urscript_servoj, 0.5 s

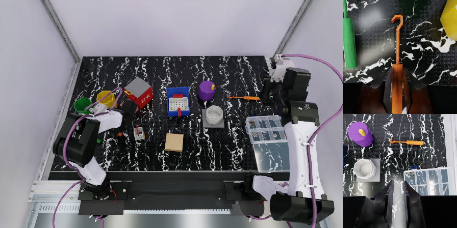R joints -7 62 74 -47 -6 -3, 297 -327 289, 81 0 -58, 0 -100 0, 11. L joints -19 96 46 -32 -48 -78, 289 320 19, 32 67 -67, 90 -44 -2, 16. Camera -176 11 952, 51 1 -86, 0 -100 -1
servoj([-0.1290, 1.0741, 1.2833, -0.8169, -0.1106, -0.0464]) # right
rq_move(223) # right
servoj([-0.3258, 1.6756, 0.8022, -0.5609, -0.8414, -1.3627]) # left
rq_move(208) # left

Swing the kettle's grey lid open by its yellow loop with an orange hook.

rq_move(225) # right
servoj([-0.3524, 1.4998, 0.8989, -0.8427, -0.8650, -1.2271]) # left
rq_move(255) # left
